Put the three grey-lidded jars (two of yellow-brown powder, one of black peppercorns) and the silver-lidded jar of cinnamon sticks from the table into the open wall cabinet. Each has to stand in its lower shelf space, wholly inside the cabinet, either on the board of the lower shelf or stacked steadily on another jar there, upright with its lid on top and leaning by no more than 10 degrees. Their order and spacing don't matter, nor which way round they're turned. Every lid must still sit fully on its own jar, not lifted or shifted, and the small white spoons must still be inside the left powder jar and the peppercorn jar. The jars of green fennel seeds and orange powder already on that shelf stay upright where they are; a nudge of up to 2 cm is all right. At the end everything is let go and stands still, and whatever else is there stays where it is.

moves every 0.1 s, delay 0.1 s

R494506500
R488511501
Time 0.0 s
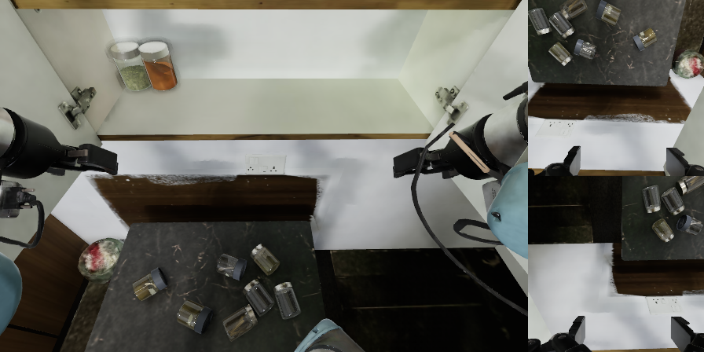C550 R572587325498588547400498499088 L423584323499587549400501497087

R471527502499499499500
R456542504499498499500
R440557505498494497500
R428568505497491496500
R420576505495487493500
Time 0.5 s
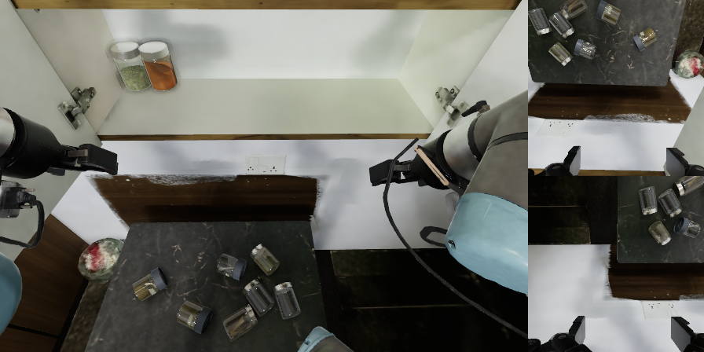C550 R561598326498589546400500496088 L423584323499587549400501497087

R416580505493484492500
R413582505492479490500
R412583505491475489500
R411583504490470487500
R411583504489467487500
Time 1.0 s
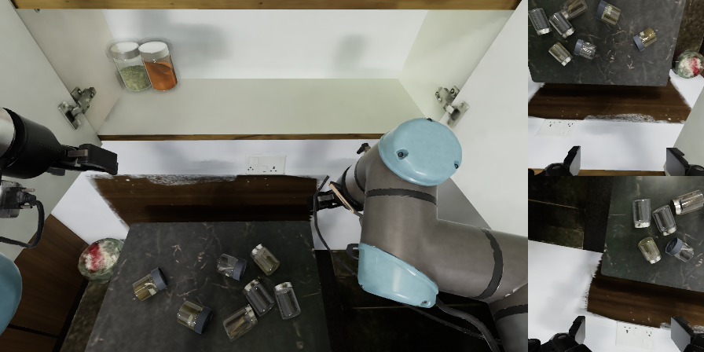C550 R535622328498593538403508476088 L423584323499587549400501497087

R411583503489464487500
R410583503489463487500
R410582502489461488500
R409582501489461488500
R408580501489460489500
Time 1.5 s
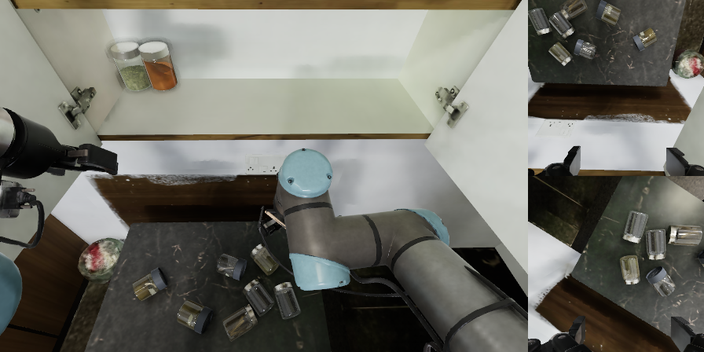C550 R509647330498597526421515440088 L423584323499587549400501497087

R408579501489460490500
R407578501489460492500
R406578501489460493500
R405577500489460494500
R404577499489460495500
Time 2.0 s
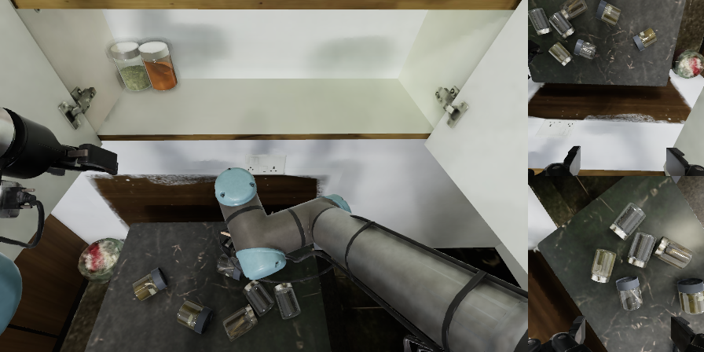C550 R481670330499599514454512412088 L423584323499587549400501497087

R403575498489460496500
R402574497490459497500
R401572496492459497500
R400571495493459498500
R399570494495460499500
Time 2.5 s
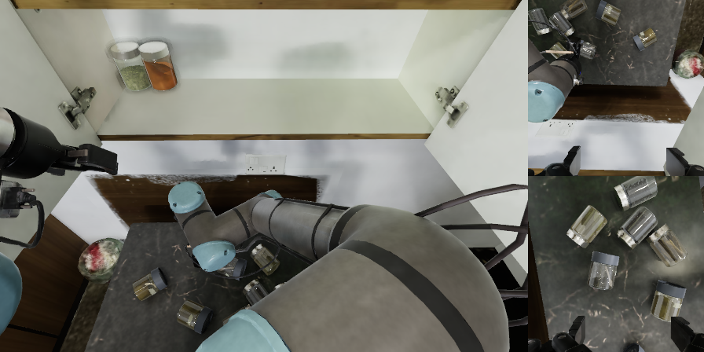C550 R452692330500600503495503400088 L423584323499587549400501497087

R399568494496460499500
R398567493498462499500
R398567493499463500500
R397566492499467500500
R397566492499471500500
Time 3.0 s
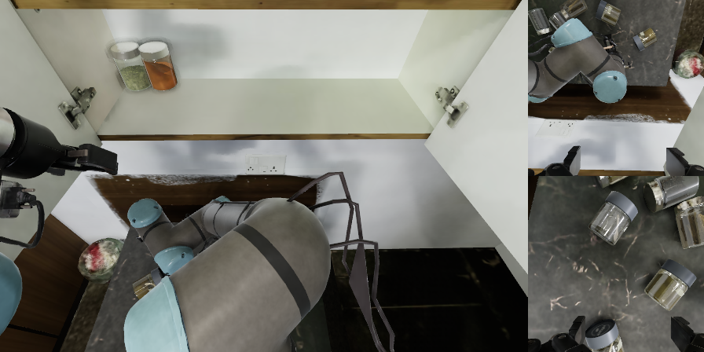C550 R421712329500600500534500406088 L423584323499587549400501497087

R399569492500476500500
R402572492500480500500
R415577493500485500500
R428581494500489500500
R450571495500493500500
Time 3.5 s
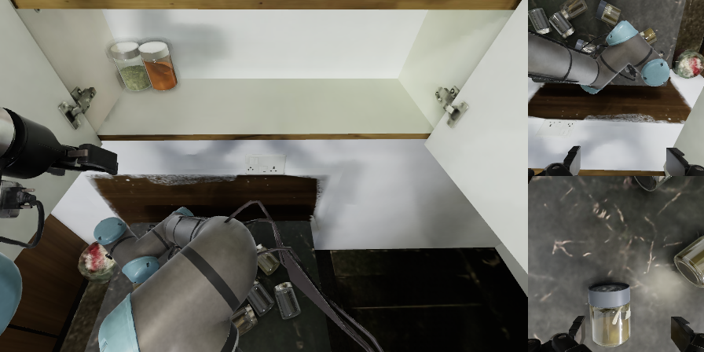C550 R393733327500600500554500416088 L423584323499587549400501497087

R468560496500496500500
R482541497
R491526498
R495514499
R497508499
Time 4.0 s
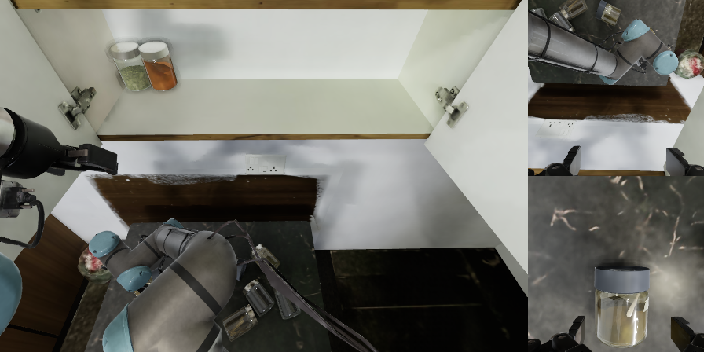C550 R385748326500600500557500418088 L423584323499587549400501497087

R498504499
R499502499
hold
hold
hold
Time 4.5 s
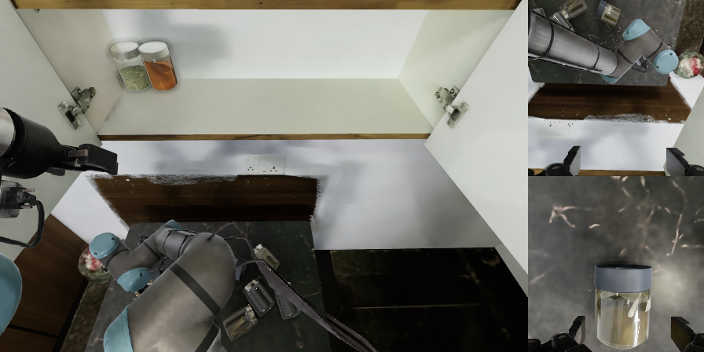C550 R384749326500600500557500418088 L423584323499587549400501497087

hold
R500507501
R500515501
R500531502
R499544503500502500500
R499549502
R500549502
R500544502
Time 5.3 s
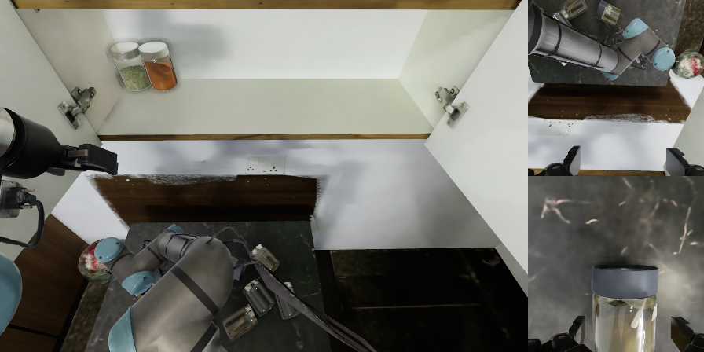C550 R384759326500600500556500417088 L423584323499587549400501497087

R501538501
R501533501
R501528501
R501520501
R500513501
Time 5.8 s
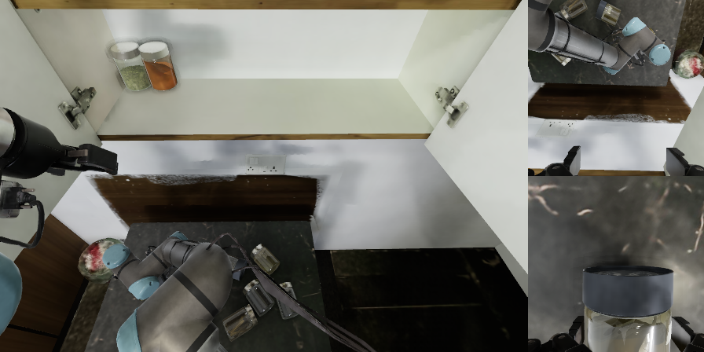C550 R384770326500600500556500417088 L423584323499587549400501497087

R500508501500500500472
R500504502500500500472
R500502501500500500472
hold
R501496501500500500475
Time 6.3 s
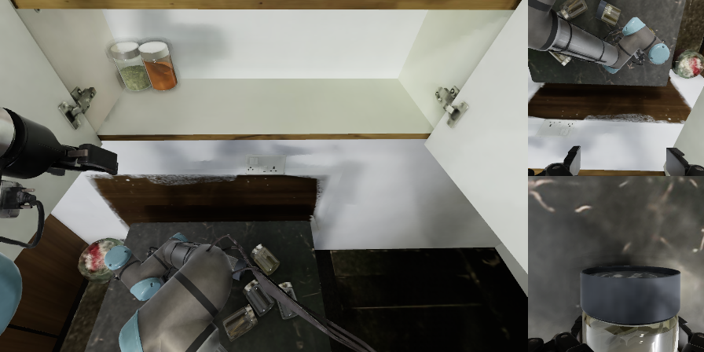C550 R384772326500600500556500417085 L423584323499587549400501497087

R501491501500500500475
R501473501500500499475
R501456501
R500434502
R500419501
R500425501
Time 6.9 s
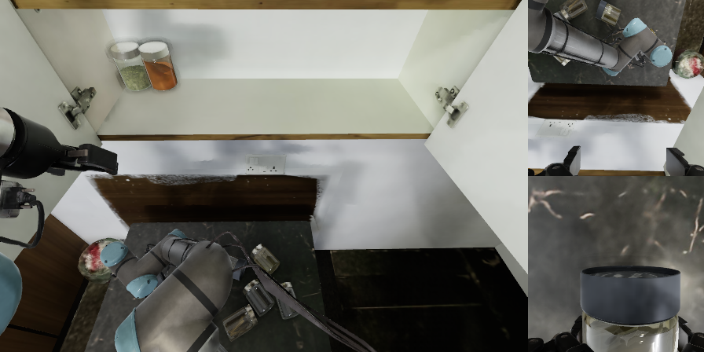C550 R384761327501600500556500417085 L423584323499587549400501497087

R500434500
R500454500
R501471500
R500483500
R500491500
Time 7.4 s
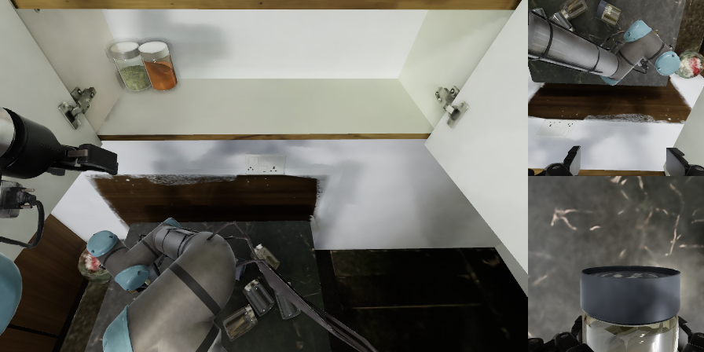C550 R384746327501600500556499417085 L423584323499587549400501497087

R500494500
R500496500
R500497500
R500498500
hold
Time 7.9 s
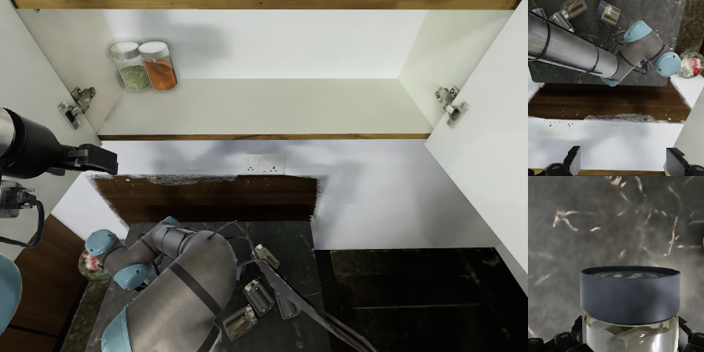C550 R384744327501600500556500417085 L423584323499587549400501497087

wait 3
R501493500
R502485500
R511463502500499500490
R521445505500498500490
R540430509500495500490
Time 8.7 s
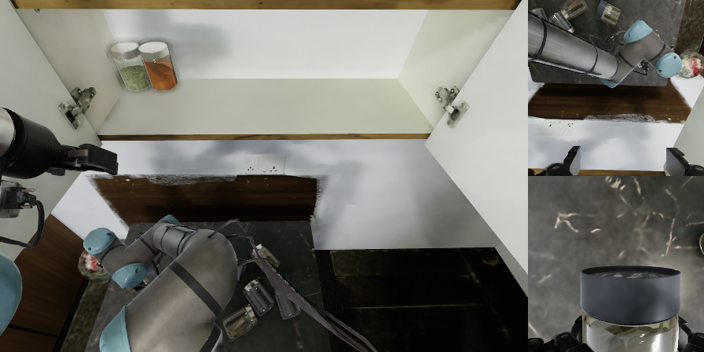C550 R385739326501600500556500417085 L423584323499587549400501497087

R557422513500492500490
R571420515500488500490
R582421517500484500490
R587422518500480501490
R590423519500477501490
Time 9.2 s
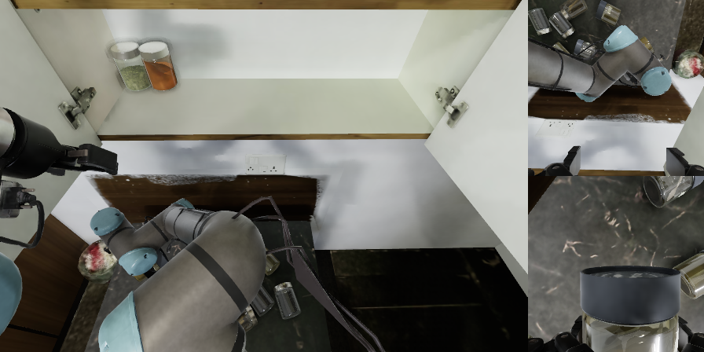C550 R404715331501600500565500424085 L423584323499587549400501497087

R588421518500474501490
R586419517499473500490
R582415515499472500490
R579411514499471500490
R574407513500471500490
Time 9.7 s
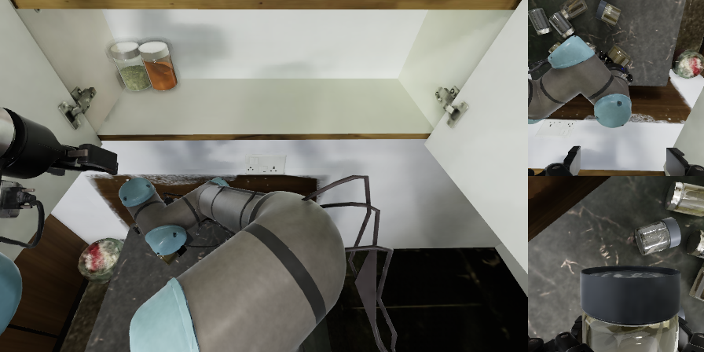C550 R430690336500600500584500445085 L423584323499587549400501497087

R569403511500471500490
R562399510503471500490
R557396509507471501490
R551392509517471501490
R545389508526472501490
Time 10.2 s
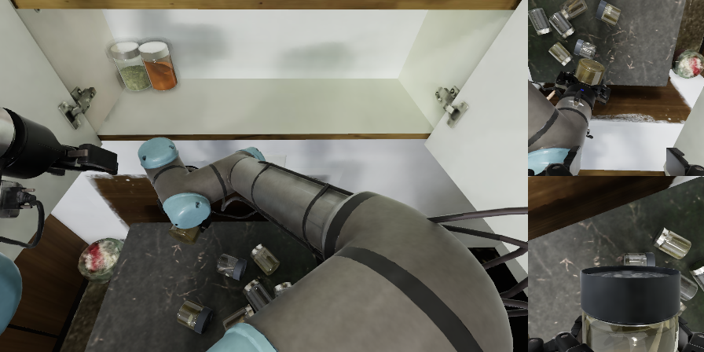C550 R449660340499600504596502473085 L423584323499587549400501497087

R538387507538472501490
R533384507547473501490
R528382507553475500490
R524380506557478499490
R521379510559483499490
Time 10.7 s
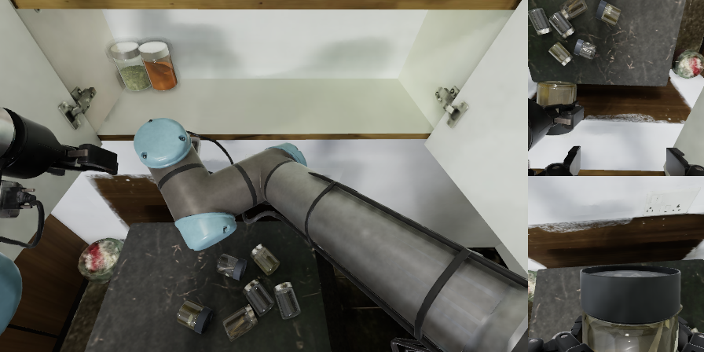C550 R459625343491589545600508504085 L423584323499587549400501497087

R519378514560487500490
R516382528560492502490
R513386540559495504490
R507406561557498506490
R501425579554499507490
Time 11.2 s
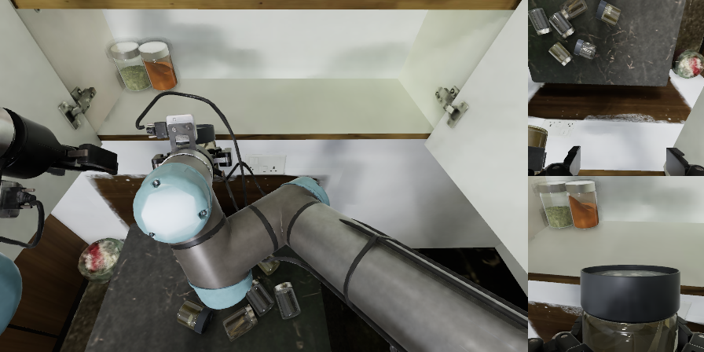C550 R463590351482545587598502519085 L423584323499587549400501497087

R495455595545500507490
R489477605537501506490
R485496610525501504490
R482509613516500503490
R483518604509500501490
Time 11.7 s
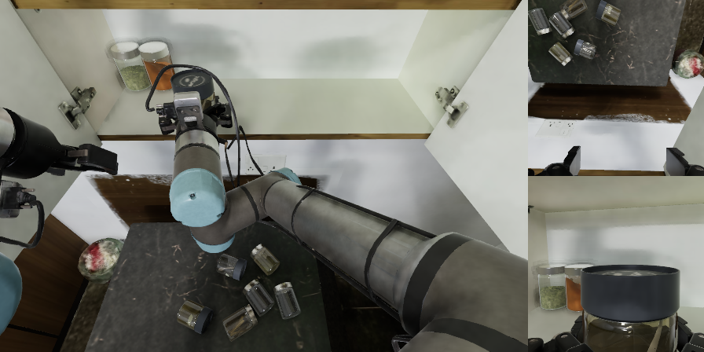C550 R460579381481506598598501519085 L423584323499587549400501497087

R484523594504500501490
R489525569
R492526548
R496523529
R498520516
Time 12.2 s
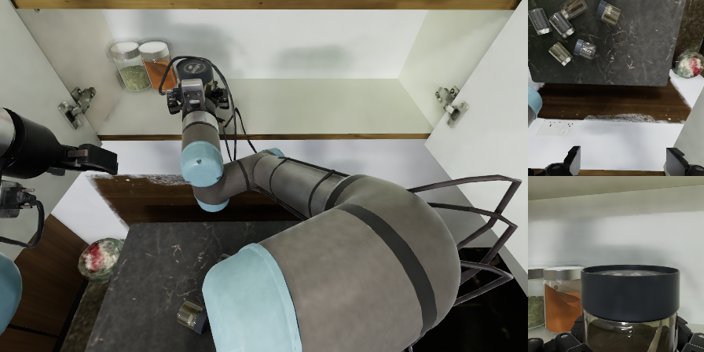C550 R456586403481503598598501519085 L423584323499587549400501497087

R499515509
R500510505
R500506503
R501503502
R501502502
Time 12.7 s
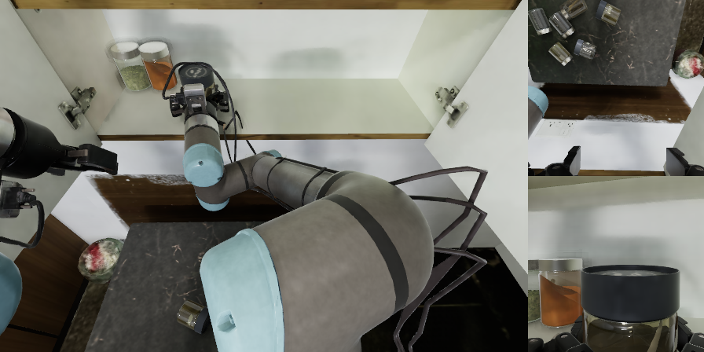C550 R455589405481503598598501519085 L423584323499587549400501497087

R501502502
R500502502
R500502501
R500502501
hold
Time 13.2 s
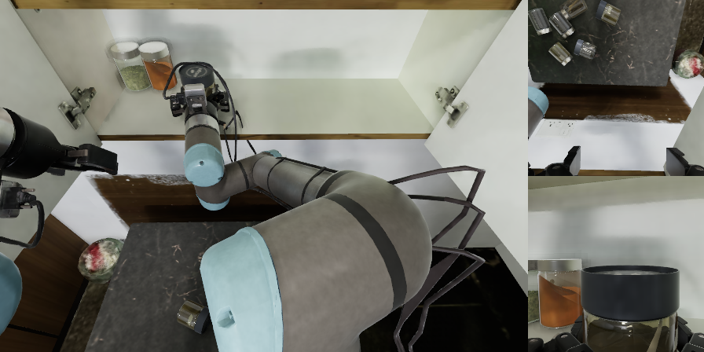C550 R456589406481502598598501519085 L423584323499587549400501497087

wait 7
R500501499500500499514
hold
hold
hold
hold
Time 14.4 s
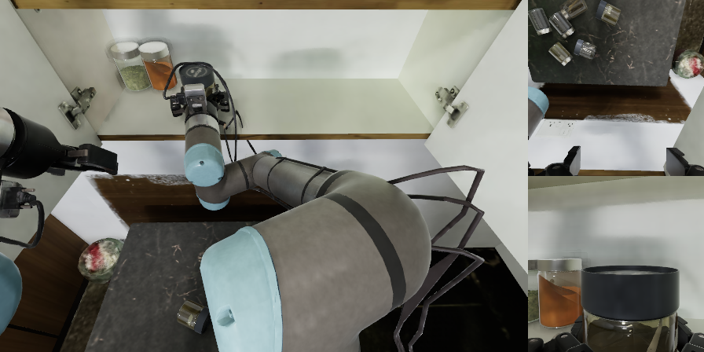C550 R456589406481502598598501519088 L423584323499587549400501497087

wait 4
R500498499
R500498499
R500498500
hold
hold
hold
R500499495
R501499491
R503498480
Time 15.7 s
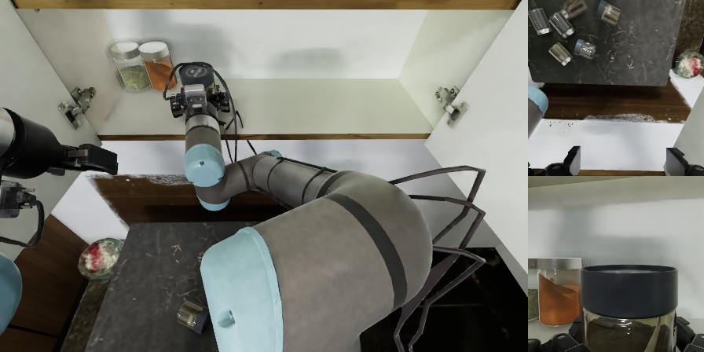C550 R456589405481503598598501519088 L423584323499587549400501497087

R506498471
R510495449
R514493430
R518492410497500500500
R520491397494500499500
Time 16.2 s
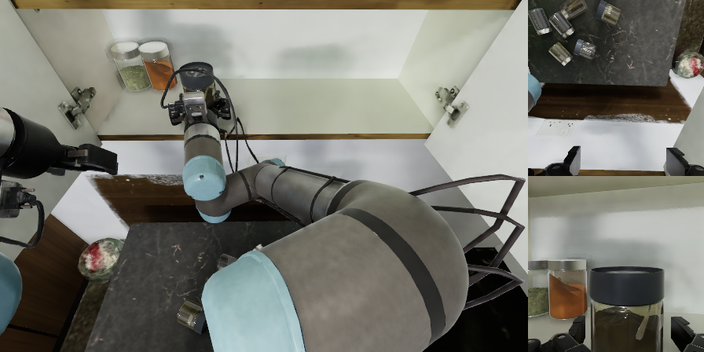C550 R458587391481503598598501519088 L423584323499587549400501497087

R521501389484500497500
R521512386475500495500
R518539394462501495500
R515562403453502496500
R510587422445506500500
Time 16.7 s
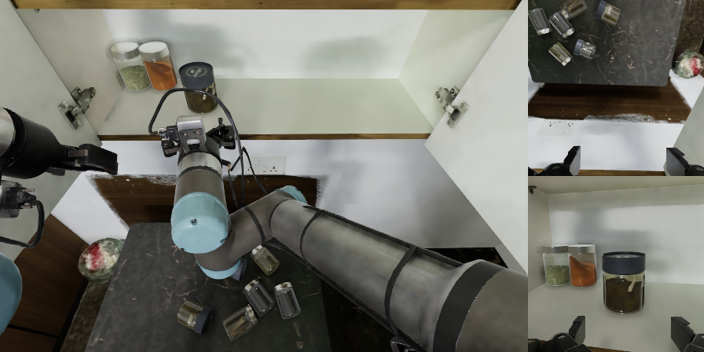C550 R463591359481527594598502519088 L423584323499587549400501497087

R506603437441510505500
R501612454439517510500
R499615467439524514500
R496611477440532515500
R495609483442538514500
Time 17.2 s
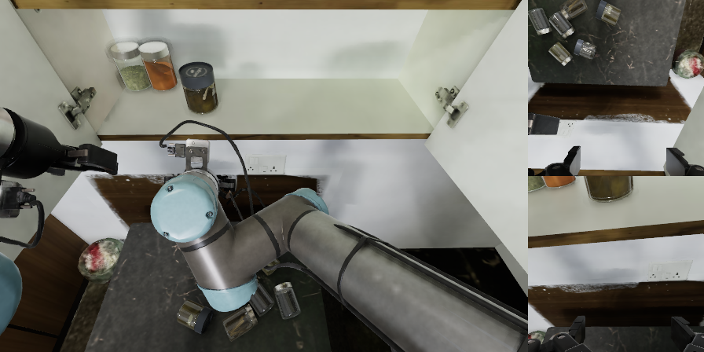C550 R464622344487576563599517499088 L423584323499587549400501497087

R492608484444544511500
R490607483446547508500
R487609479453551505500
R484611476459554503500
R481613470471556502500
